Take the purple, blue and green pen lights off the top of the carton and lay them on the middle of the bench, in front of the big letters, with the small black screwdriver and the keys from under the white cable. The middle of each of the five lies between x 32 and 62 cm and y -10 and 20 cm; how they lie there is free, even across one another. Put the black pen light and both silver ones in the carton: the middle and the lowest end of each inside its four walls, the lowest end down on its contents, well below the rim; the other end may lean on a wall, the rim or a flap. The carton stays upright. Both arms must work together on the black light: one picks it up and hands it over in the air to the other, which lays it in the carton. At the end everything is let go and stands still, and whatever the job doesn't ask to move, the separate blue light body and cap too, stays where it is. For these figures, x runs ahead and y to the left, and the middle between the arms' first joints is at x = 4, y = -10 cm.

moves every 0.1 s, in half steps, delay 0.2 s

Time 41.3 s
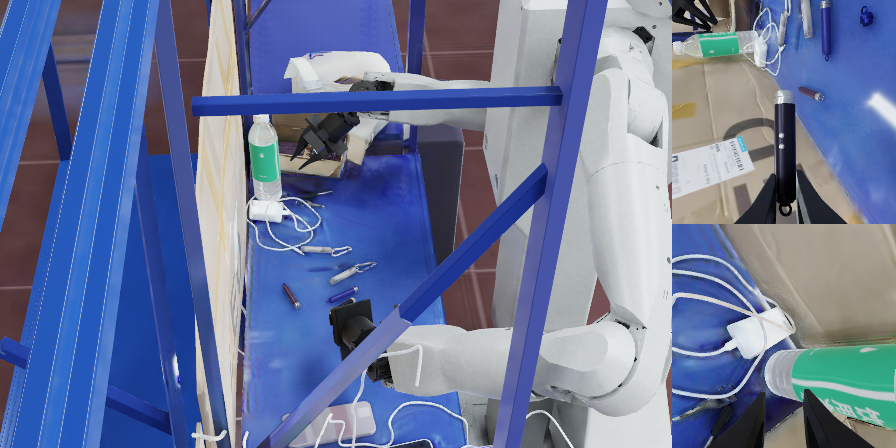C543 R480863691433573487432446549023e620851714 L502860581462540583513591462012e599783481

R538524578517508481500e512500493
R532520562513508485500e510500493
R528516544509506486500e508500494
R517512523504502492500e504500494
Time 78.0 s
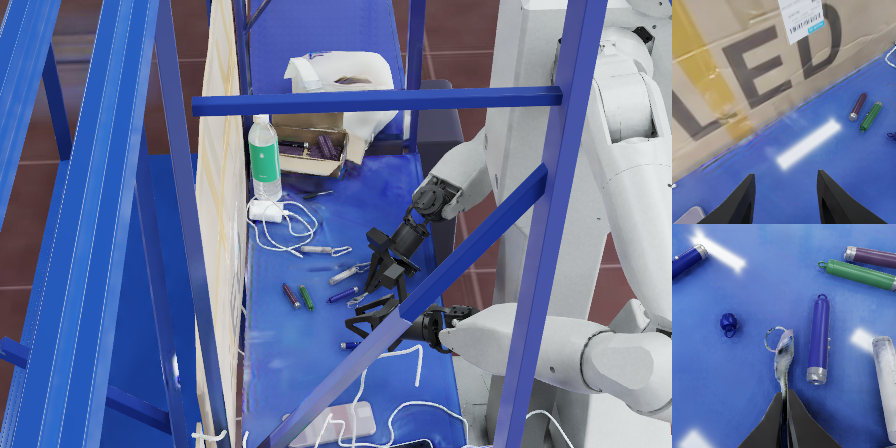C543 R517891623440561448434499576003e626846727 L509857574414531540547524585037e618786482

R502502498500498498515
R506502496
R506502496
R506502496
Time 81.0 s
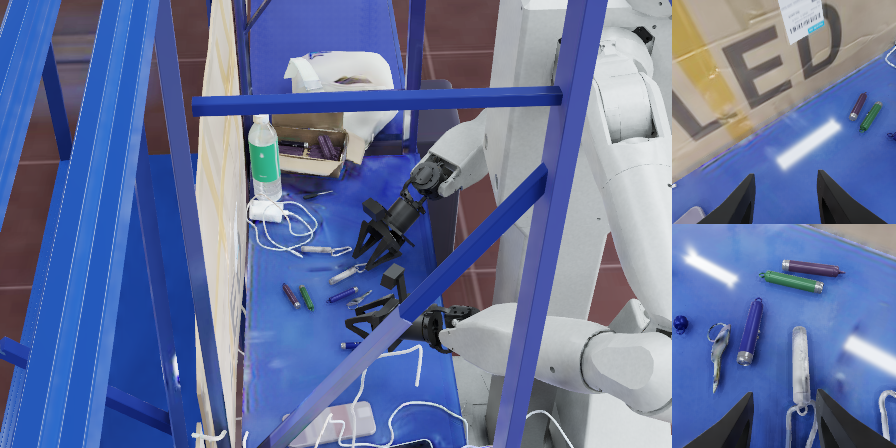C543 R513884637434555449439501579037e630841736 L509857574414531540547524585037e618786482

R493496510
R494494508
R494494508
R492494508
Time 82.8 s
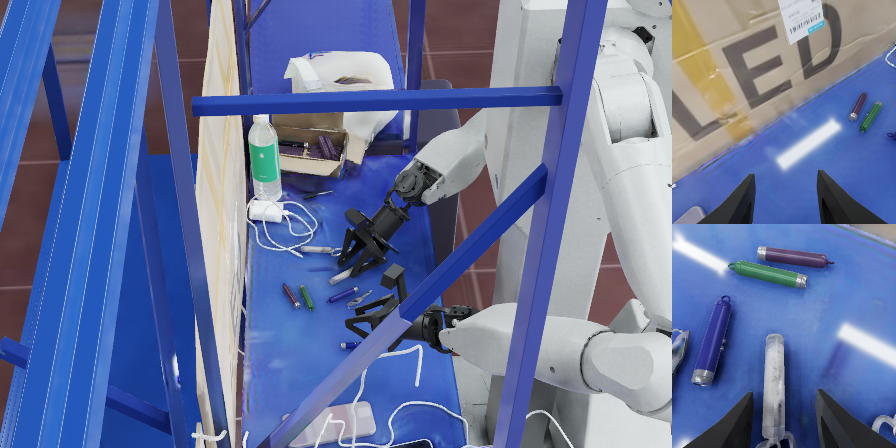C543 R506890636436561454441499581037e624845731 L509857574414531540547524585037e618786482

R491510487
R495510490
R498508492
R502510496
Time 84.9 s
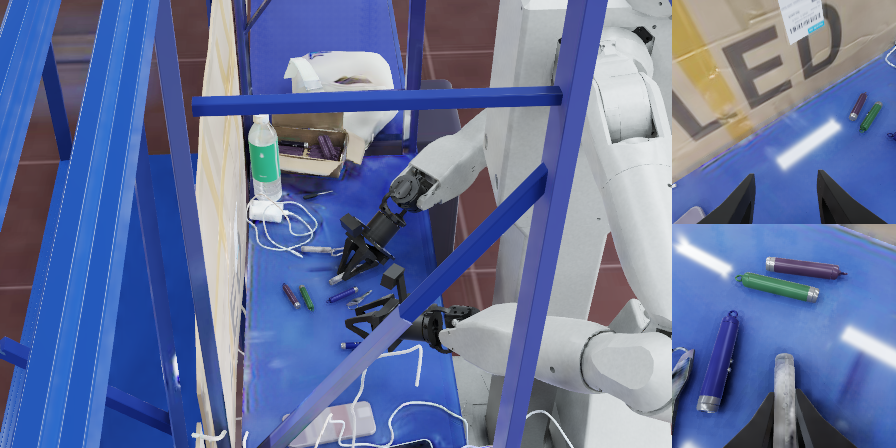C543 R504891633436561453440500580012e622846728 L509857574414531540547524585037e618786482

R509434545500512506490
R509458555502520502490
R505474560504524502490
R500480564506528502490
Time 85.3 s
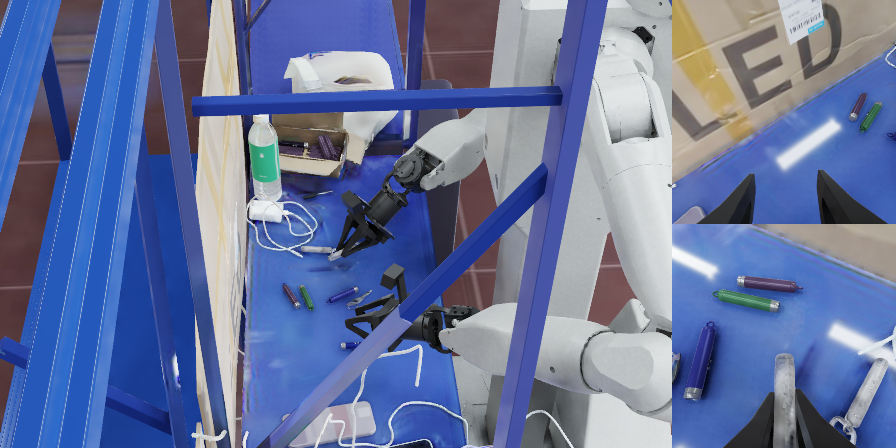C543 R504880642432561459447497585012e626845730 L509857574414531540547524585037e618786482

R501482558504528502490
R499478554502528504490
R499478558504530504490
R499478560504530502490
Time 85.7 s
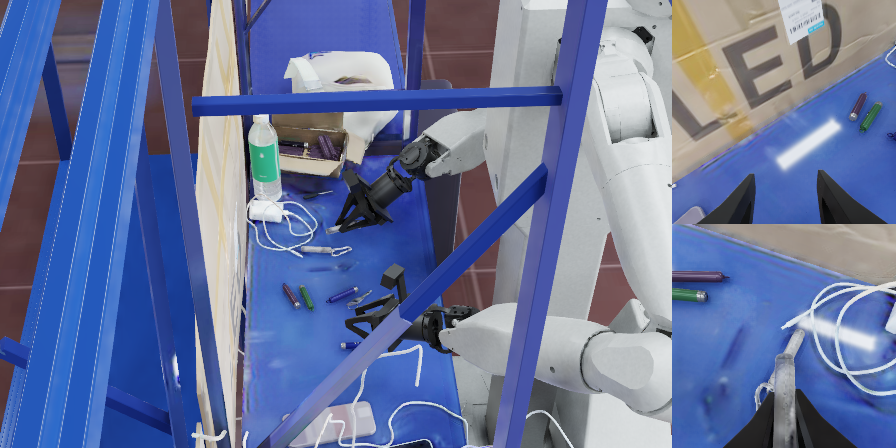C543 R502877657424561478465490593012e634843728 L509857574414531540547524585037e618786482

R497478558504528502490e523500477
R495480558504528504490e517500479
R493480560504528504490
R490480566504528504490
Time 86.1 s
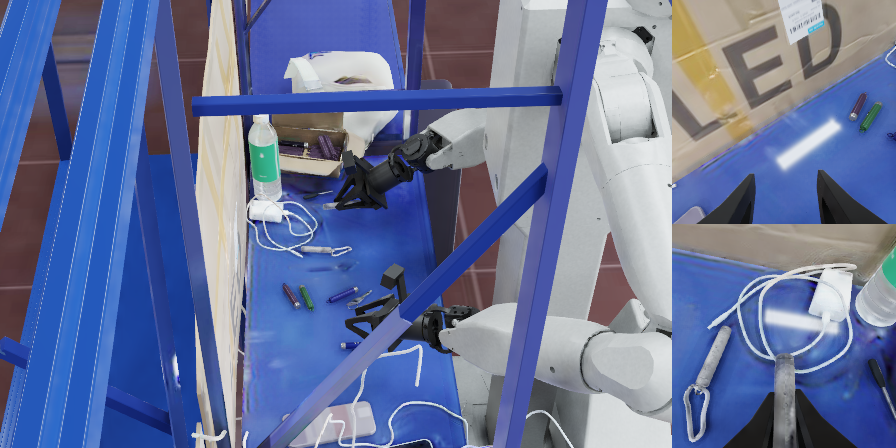C543 R501874671420560498487485598012e640843722 L509857574414531540547524585037e618786482

R491480556502526504490
R487482557502524502490
R480484561502522500490
R474486561502520500490
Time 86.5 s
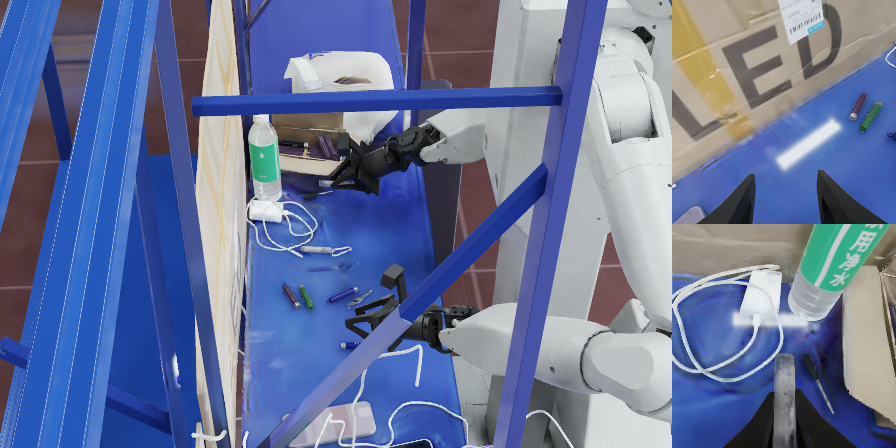C543 R499871685420558517507480598012e642845717 L509857574414531540547524585037e618786482

R469486556502518500490
R463488554500514500490
R459490554498512500490
R457492554500508498490
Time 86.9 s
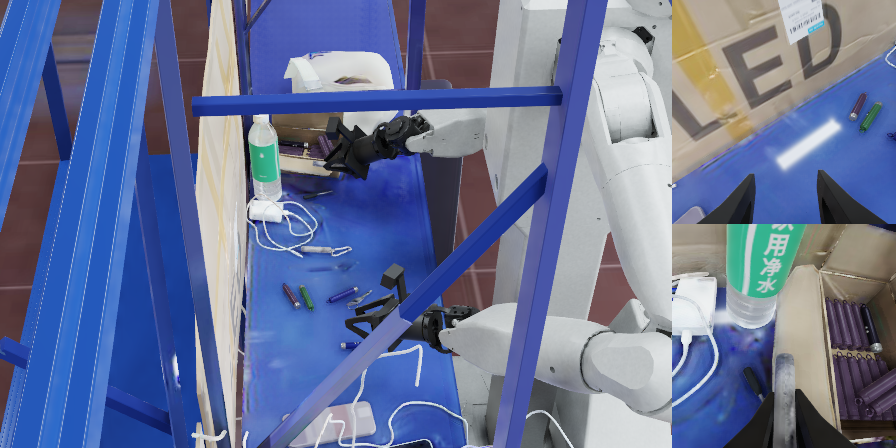C543 R494870699425559530520477595012e639847712 L509857574414531540547524585037e618786482

R453494551498506498490
R451492549498506498490
R451492553498506498490
R451496551498506496490
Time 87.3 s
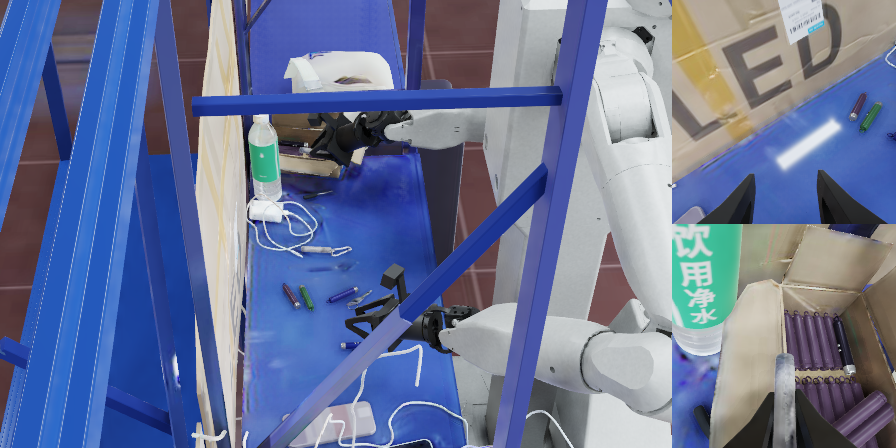C543 R488870709428560535525476594012e632849711 L509857574414531540547524585037e618786482

R453500551500506496490
R459510544498504496490e454500531
R466520534496502496490e464496536
R479510525
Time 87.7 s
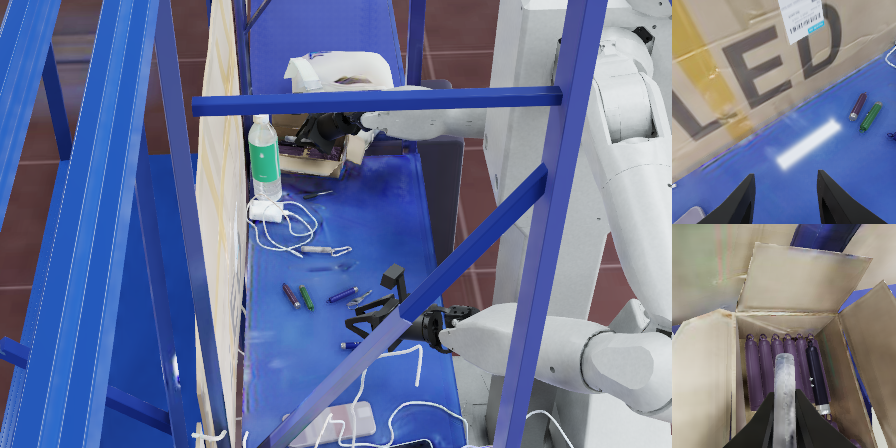C543 R478872722434564538530476592012e621851713 L509857574414531540547524585037e618786482

R485512515
R487516509498500500490
R487520511
R490512507498500498490e487494525
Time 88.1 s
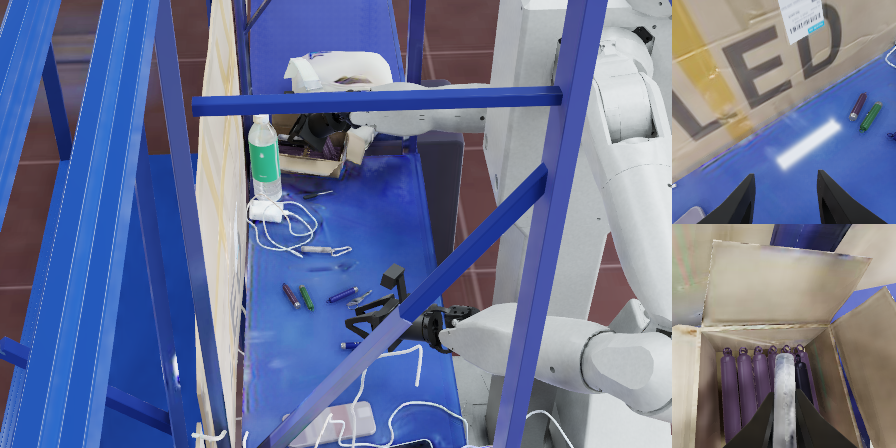C543 R475876727436566539530475592012e617851718 L509857574414531540547524585037e618786482

R490506507e488492529
R487502509
R490502505
R492506504498500500490
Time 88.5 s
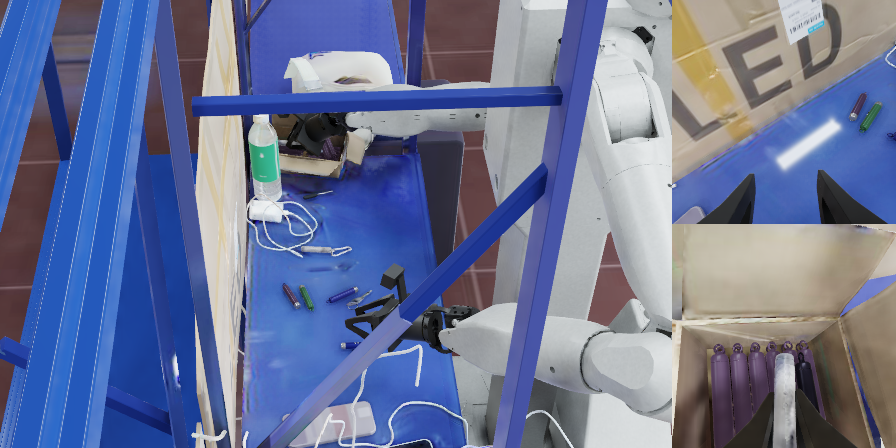C543 R474880729438568539530475592012e615850721 L509857574414531540547524585037e618786482

R492506506
R490504501e491494521
R494498500e493494522
R494494502
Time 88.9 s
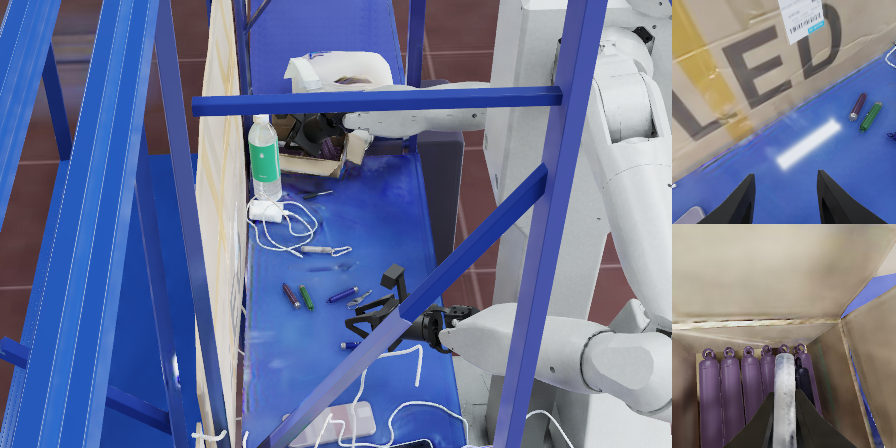C543 R473882731438568539530475592012e614850721 L509857574414531540547524585037e618786482

R496496500500500500514
R496494498500500502508
R496494496498498502506
R498496496
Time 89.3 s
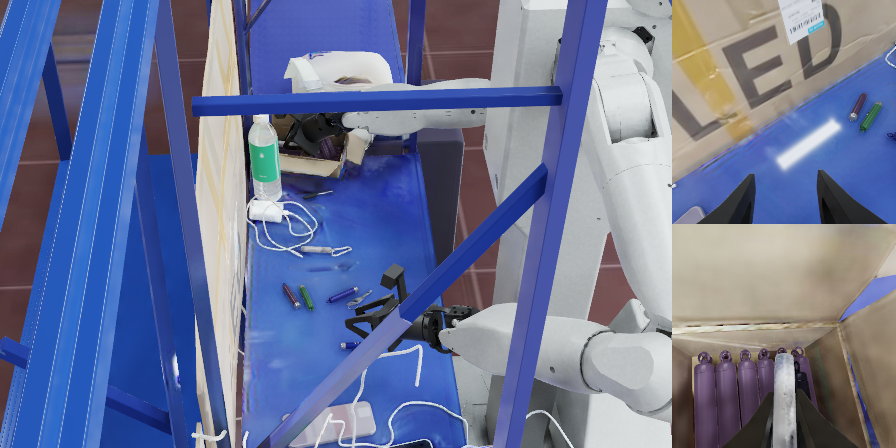C543 R472883731438568539530475592017e613849725 L509857574414531540547524585037e618786482

hold
hold
hold
hold
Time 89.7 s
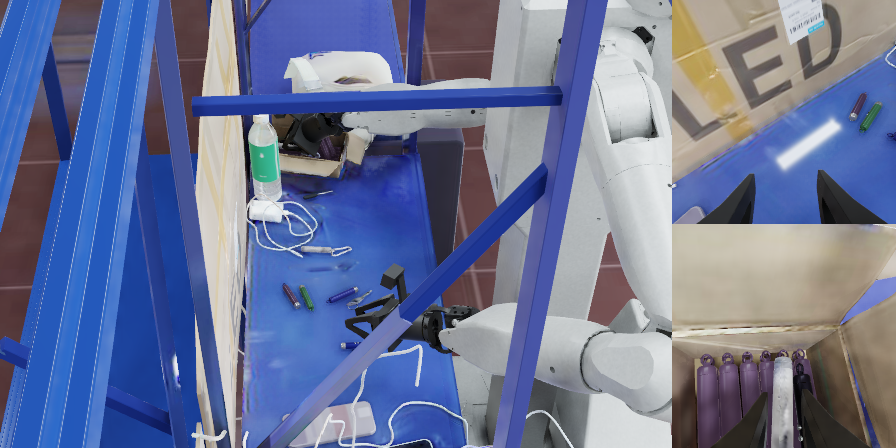C543 R472882731438568538530475592020e613849725 L509857574414531540547524585037e618786482

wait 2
R509480486502500504500
R515458475502500506500
R526444459504498508500
R535446448504496508500
R538466440502494508500
R538486438500494508500
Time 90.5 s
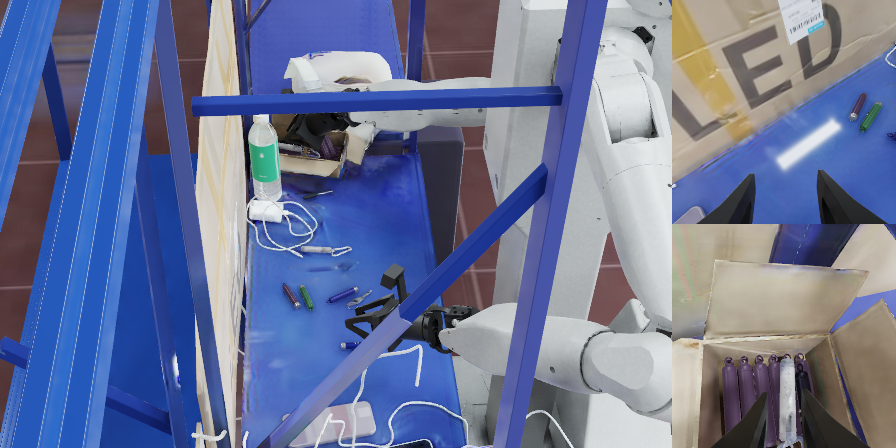C543 R473874727434565539530476592020e615849723 L509857574414531540547524585037e618786482

R538500438500494506500
R538506438502494506500
R538512438500492506500
R537520442500492504500e546498471
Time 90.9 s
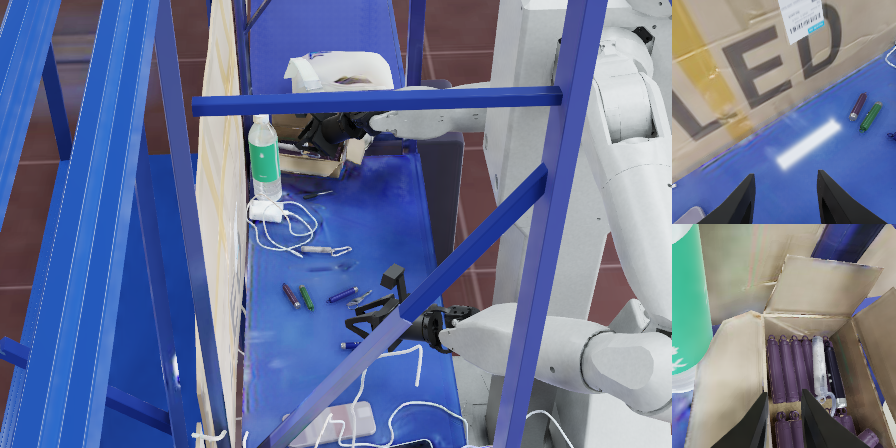C543 R481869713428560536527476593020e624849720 L509857574414531540547524585037e618786482

R539532450500494502500e546498465
R537542450496496500500
R526532465
R519528483
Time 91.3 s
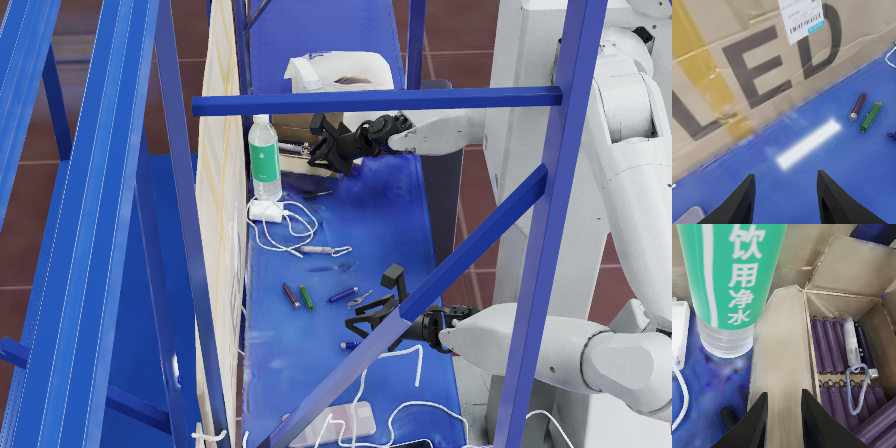C543 R488872702424557532523477595020e632848717 L509857574414531540547524585037e618786482

R515526489502498500500
R517528485e521498477
R517528483e522500473
R515524487498500498500
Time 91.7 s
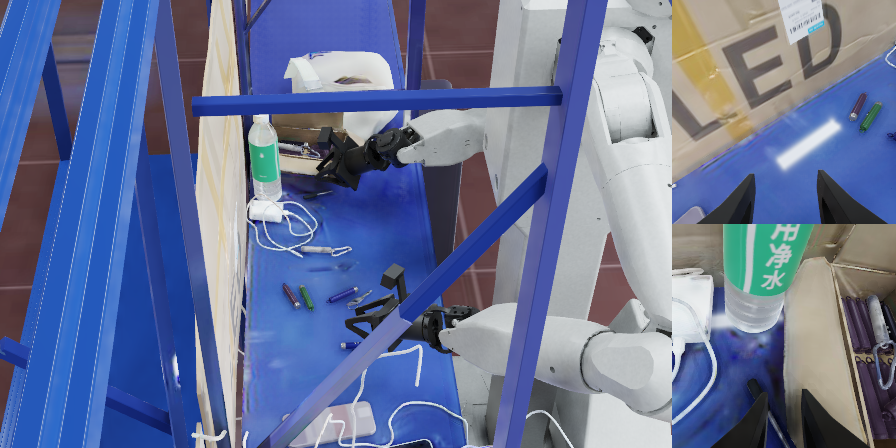C543 R491877697423557530521478595020e635847715 L509857574414531540547524585037e618786482

R511520491
R508514494
R508514494498498498500
R510516493e513500485
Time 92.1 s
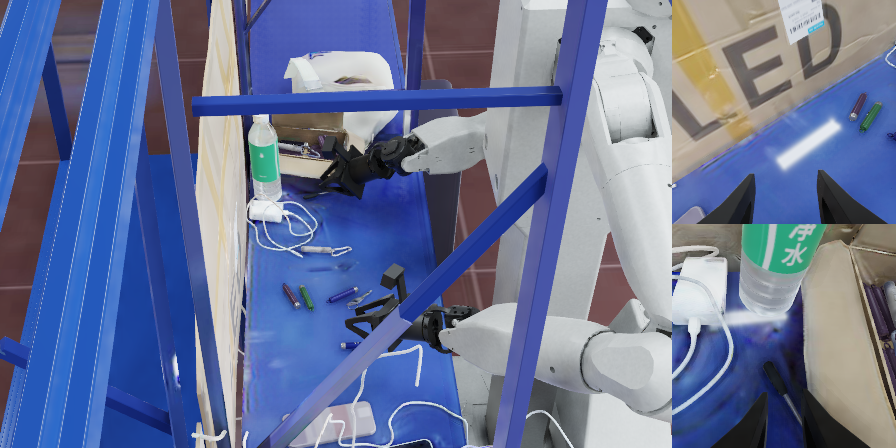C543 R493881694424558529520479596020e638847712 L509857574414531540547524585037e618786482

R508516492e513500481
R511518491
R506512494
R504504500
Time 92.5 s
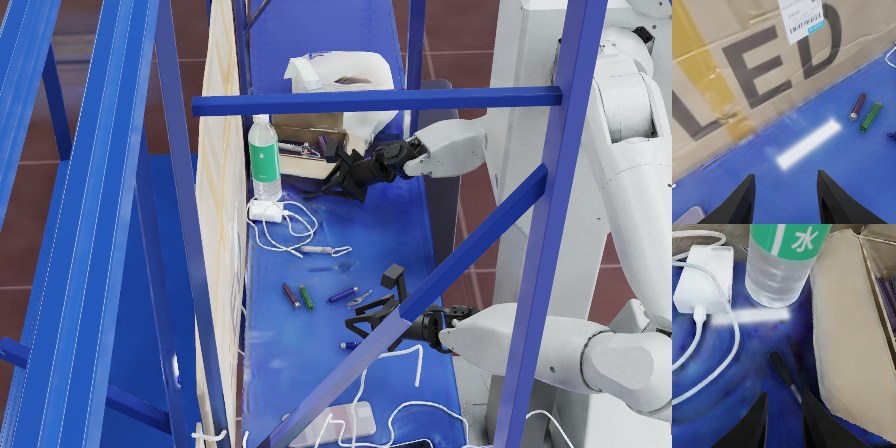C543 R494883693424558528519479596020e639847710 L509857574414531540547524585037e618786482

hold
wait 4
R494502500498500494500
R486504501497502486500
R474506502495506478500
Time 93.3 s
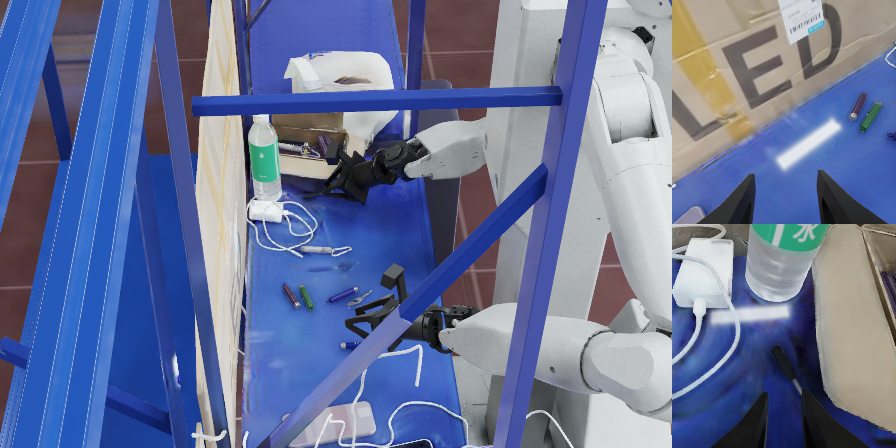C543 R495884693424559528519479596020e639848709 L509857574414531540547524585037e618786482

R457500508495508478500
R458506506497504486500
R468512504
R480516507498502498500
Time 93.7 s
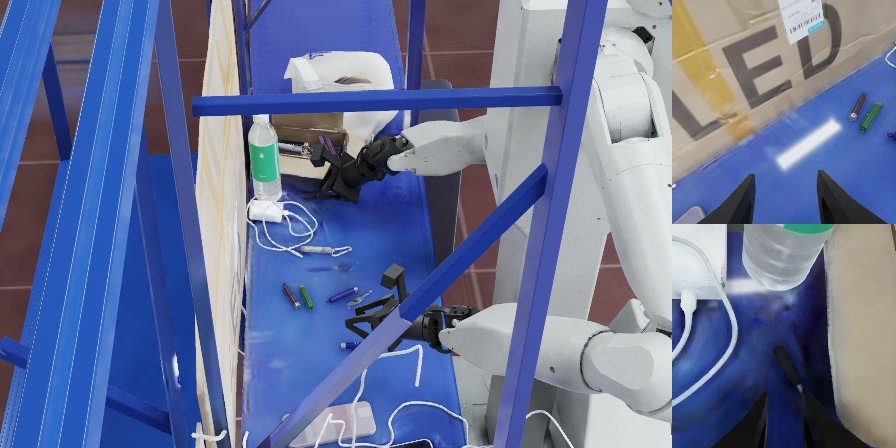C543 R491886693435570528518478596020e633850704 L509857574414531540547524585037e618786482

R490516505
R488510507
R486506505
R486506507
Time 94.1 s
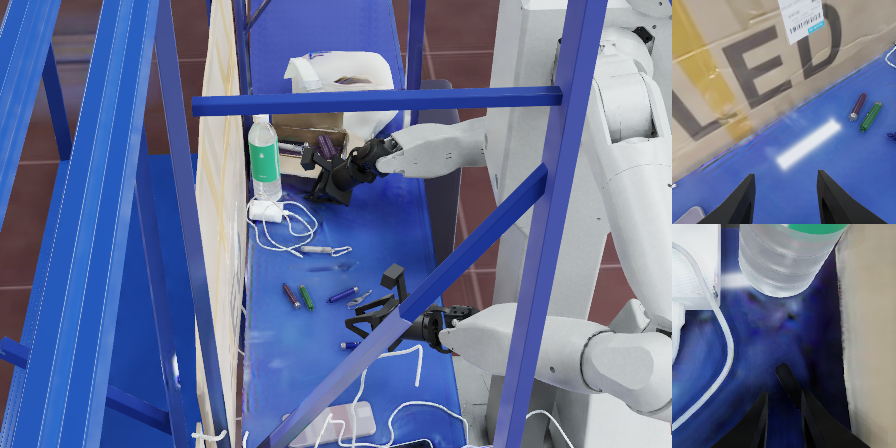C543 R488890694437572529519479596020e628852702 L509857574414531540547524585037e618786482

R486510507
R488514507
R494512504e487500515
R500510502e493500516
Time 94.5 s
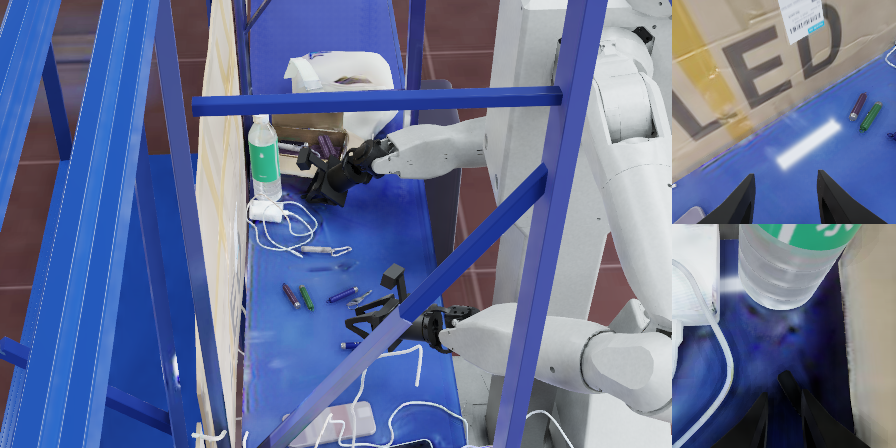C543 R485890694436571528520479596020e626852702 L509857574414531540547524585037e618786482

R502508508502498496480
R502508504502500496480
R502510498498498496494
R502506498
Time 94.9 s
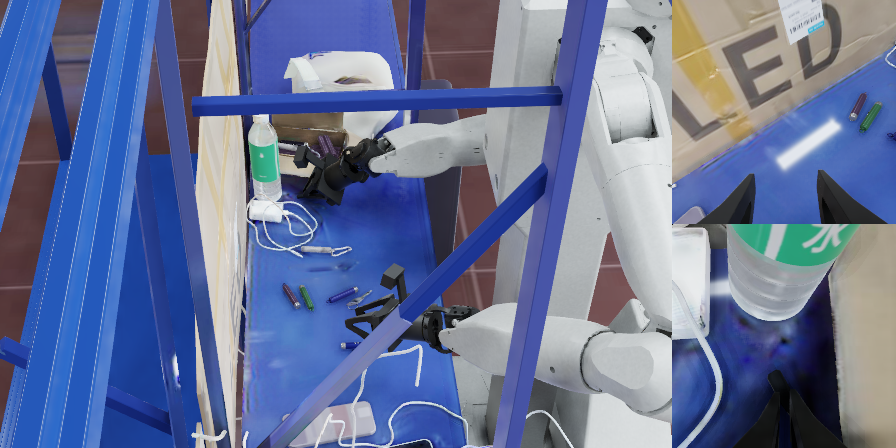C543 R484890696436571529520479596003e624852704 L509857574414531540547524585037e618786482

hold
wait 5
R500502498500500500523
R500500500500500500523
R500502496498500500518
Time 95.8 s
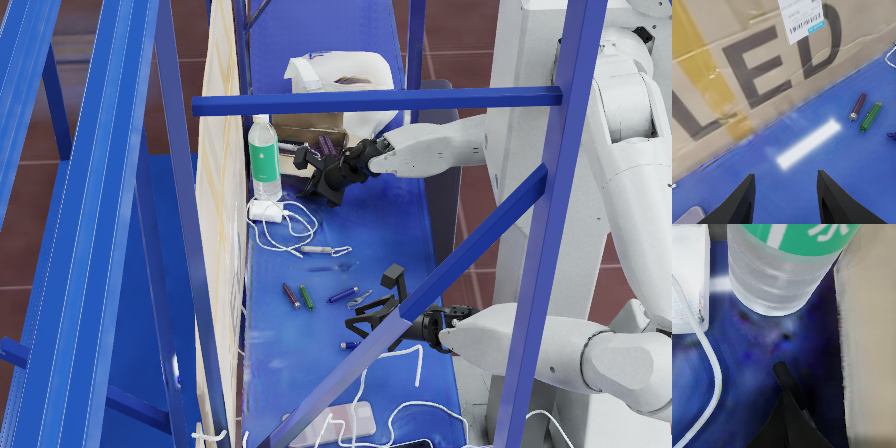C543 R484891696437572529520478596003e624852704 L509857574414531540547524585037e618786482

R500504494498498500505
R500504496
R500504496
R500506496
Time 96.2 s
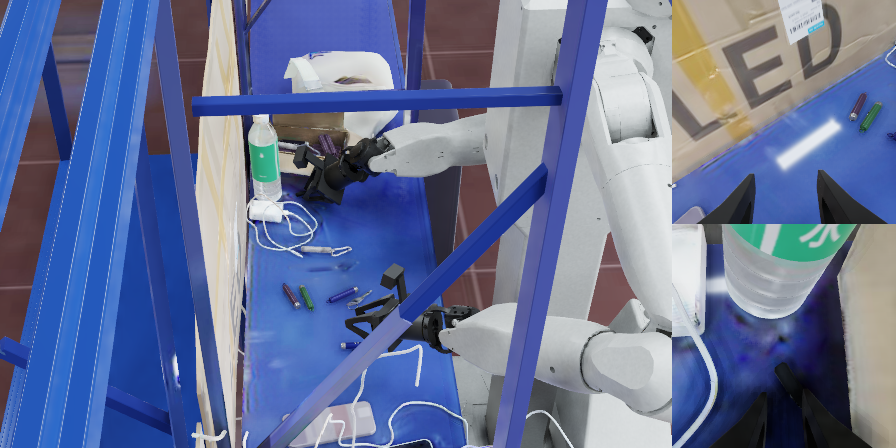C543 R484890697436571530520478596021e624852704 L509857574414531540547524585037e618786482

R511492491500500502500
R521480485500498506500
R533468486502498508500
R536456494505500512500
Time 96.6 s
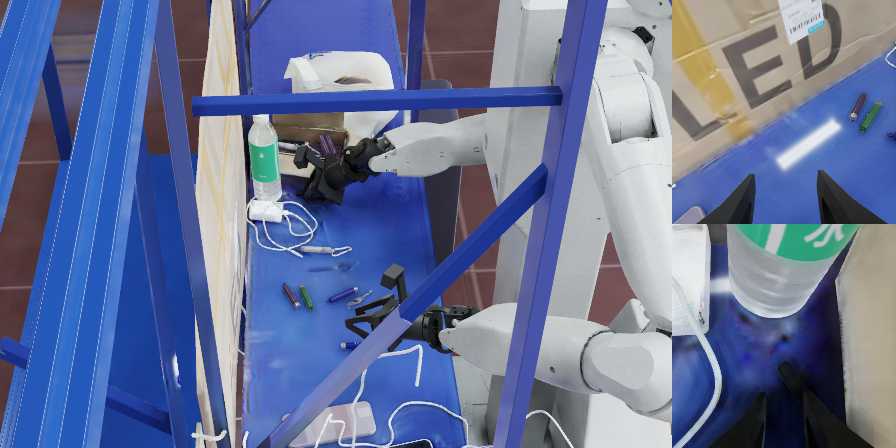C543 R485890695436572528519479596023e625852705 L509857574414531540547524585037e618786482

R528458502507502510500
R522466505506502508500
R510478505504502506500
R501486510506502504500
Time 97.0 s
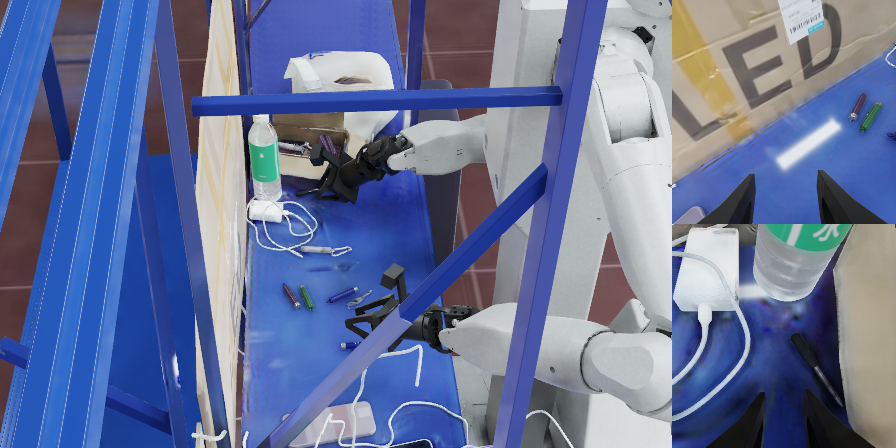C543 R492885691432569526518481597023e633850705 L509857574414531540547524585037e618786482

R497490512506502504500
R497490510504502504500
R497490512504504504500
R499490512504504502500
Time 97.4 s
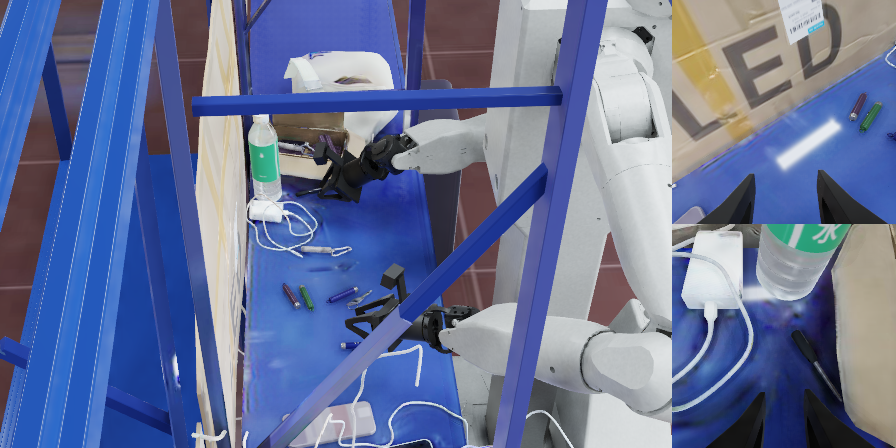C543 R492883691431568526517481597023e634850706 L509857574414531540547524585037e618786482

R500494508
R500496502
hold
hold
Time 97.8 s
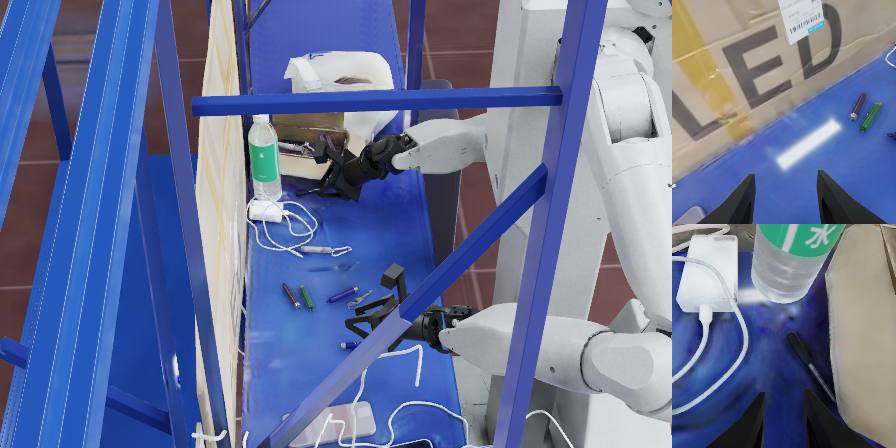C543 R492883691431567528519480596023e634850706 L509857574414531540547524585037e618786482

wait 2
R492500506
R485502509
R483500509
R483500509
R484500507
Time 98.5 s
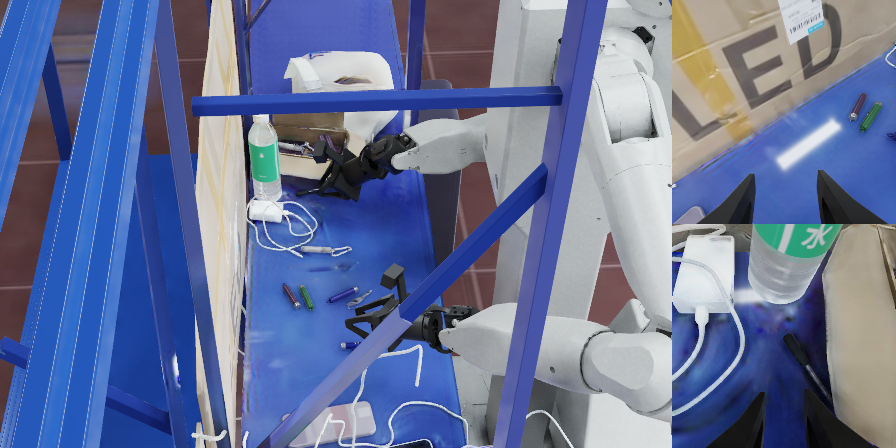C543 R492883692431567528519479596023e633850706 L509857574414531540547524585037e618786482

R486502507
R483502509
R488500507
R494500504
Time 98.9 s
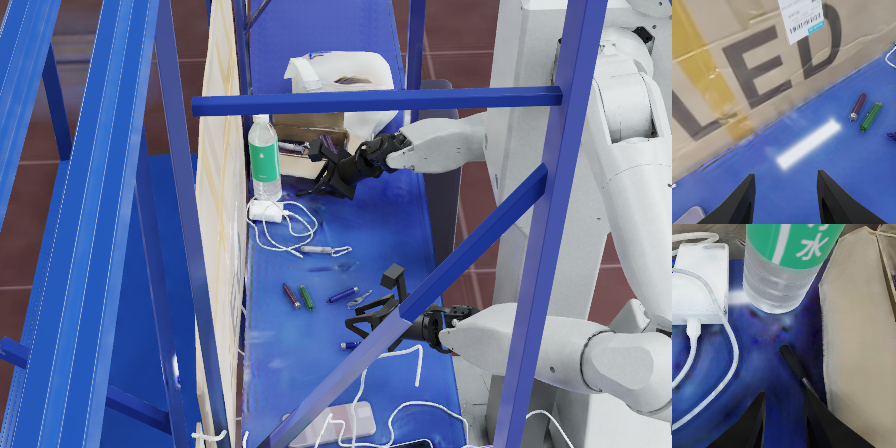C543 R489883694431566528519479596023e631850707 L509857574414531540547524585037e618786482

hold
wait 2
R488514507500500494500
R479526515501498490500
R479518513500500494500
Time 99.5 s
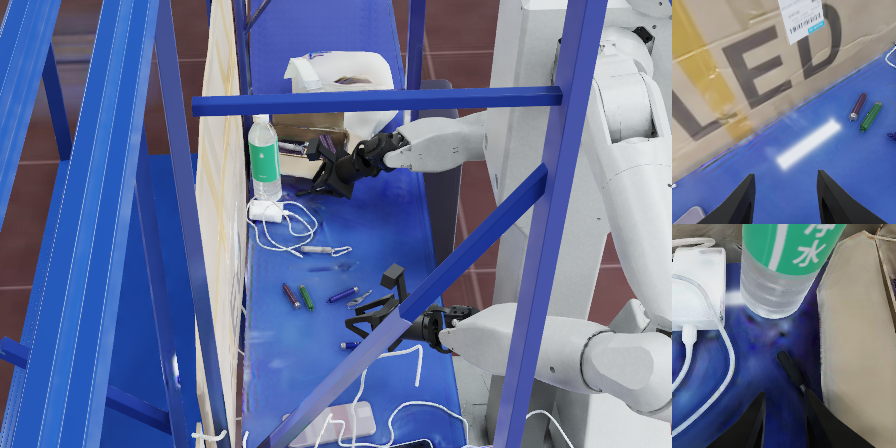C543 R488884694431567528519479596023e630851707 L509857574414531540547524585037e618786482

R479510513500500498500
R481514509500500498500
R483516509500500496500
R485512509
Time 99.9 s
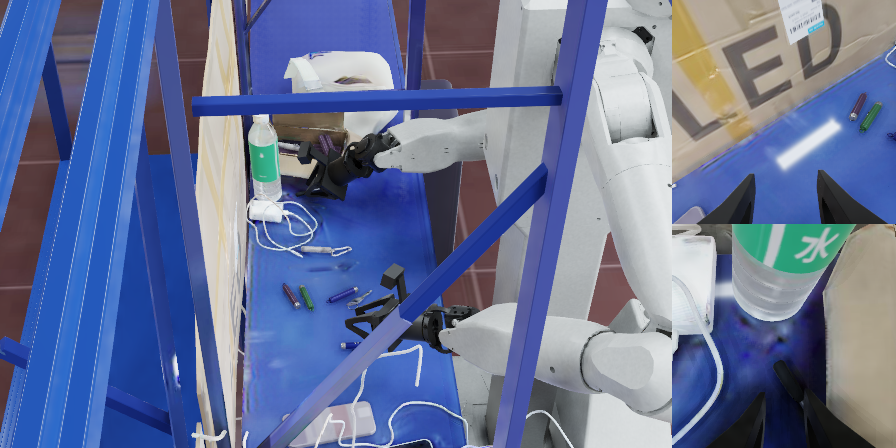C543 R485888696434570528517478596023e626851707 L509857574414531540547524585037e618786482

R486510507e483500517
R488512507e485500519
R489512513
R489514511
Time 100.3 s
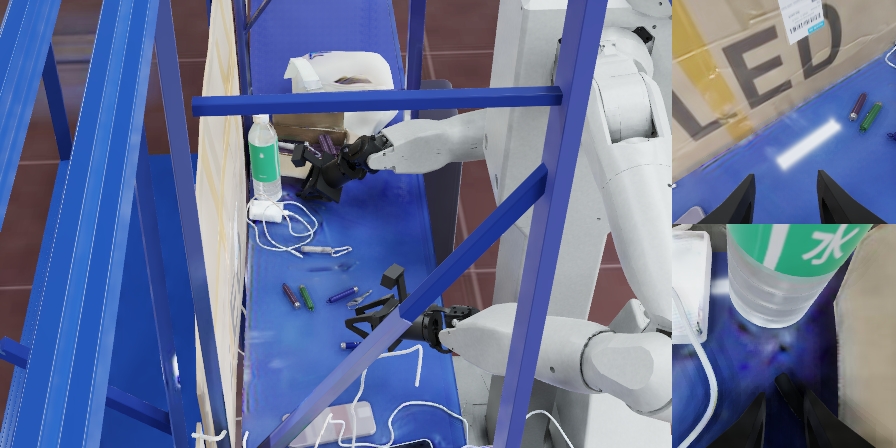C543 R482890697435571527517479596023e623852709 L509857574414531540547524585037e618786482

R493514510
R500512508
R502510508
R504510506502500496477
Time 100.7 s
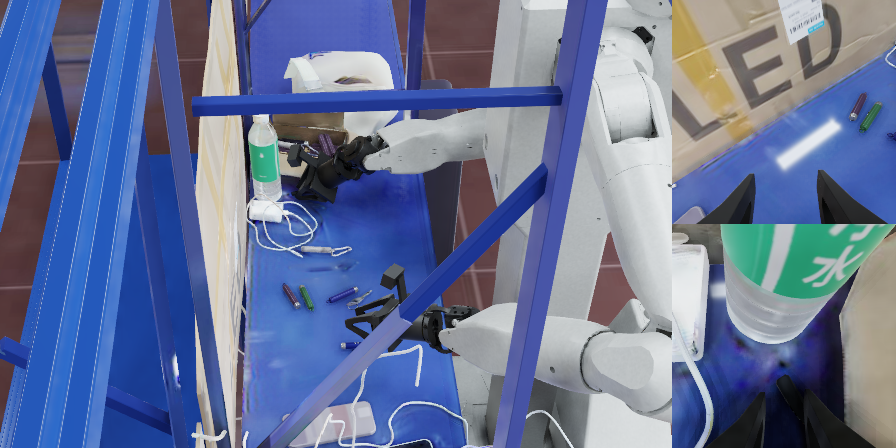C543 R480890698434570527517479596023e621852710 L509857574414531540547524585037e618786482

R504510506502500496477
R504512498500498496491
R502506500
R504500494
